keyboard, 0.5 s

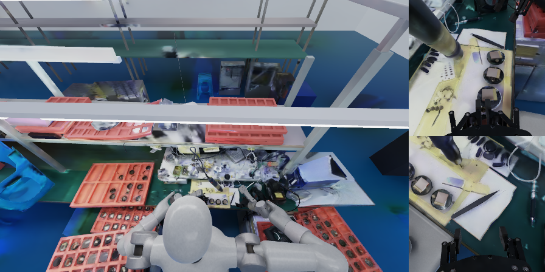R 253 1202 382, -35 82 46, 80 1 60, 59. L 6 1228 407, 85 50 19, 21 0 -98, 6. Camera 1276, -1 76 65, 100 1 0

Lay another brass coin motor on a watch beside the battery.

L> d5 f4 s7 e1 x6
